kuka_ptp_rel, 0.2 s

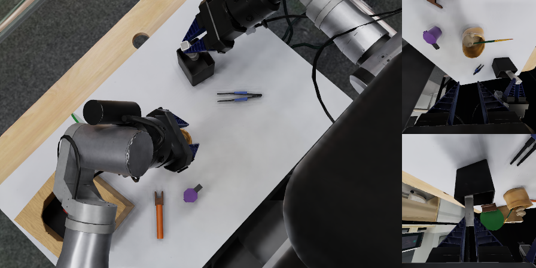R joints -23 -19 -8 -67 -63 68 10, 433 -173 121, 34 58 -74, -86 50 0, 20. L joints -42 29 -46 -95 65 79 -35, 282 -21 172, -14 -39 -91, 94 -34 0, 46. Camera 176 60 995, 11 -12 -99, -74 -68 0

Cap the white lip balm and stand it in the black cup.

R: PTP_REL {A1 -0.28, A2 0.01, A3 -0.10, A4 2.08, A5 -0.62, A6 -0.75, A7 -1.85}
R: GRIP(0.0)
L: GRIP(46.5)
